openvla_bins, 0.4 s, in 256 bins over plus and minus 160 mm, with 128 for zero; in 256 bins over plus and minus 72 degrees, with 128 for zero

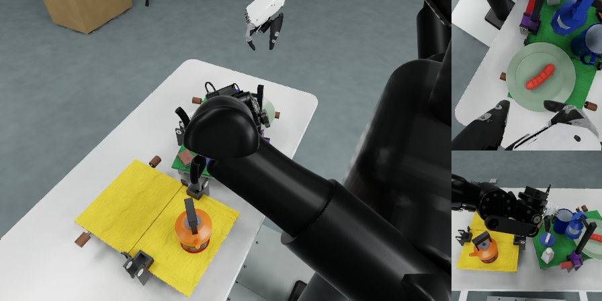R 101 -281 819, 2 82 58, -100 5 -4, 38, tips -17 115 200, -17 170 214, -29 117 165, -49 121 160, -70 124 156. L -31 -40 804, 25 44 86, -65 -58 49, 35, tips 19 101 206, 21 167 209, 30 114 157, 51 119 153, 72 124 149. Camera 697, 0 -64 -77

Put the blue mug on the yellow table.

128 128 128 128 128 128 117 128 128 128 128 128 128 128 128 128 128 128 128 128 128 128 128 93 147 128 133 131 86 128 128 128 128 128 128 128 128 128 128 128 128 128 128 128
